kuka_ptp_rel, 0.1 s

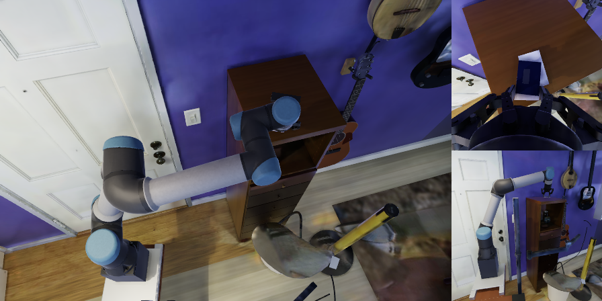R joints -259 -65 52 -89 -64 -64, 647 370 452, 10 46 -88, 98 -22 0, 49. Camera 446 -258 1325, 1 51 -86, 100 -1 0

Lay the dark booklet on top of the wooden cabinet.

PTP_REL {A1 -0.06, A2 0.10, A3 -0.19, A4 0.21, A5 0.07, A6 -0.03}
GRIP(8.7)
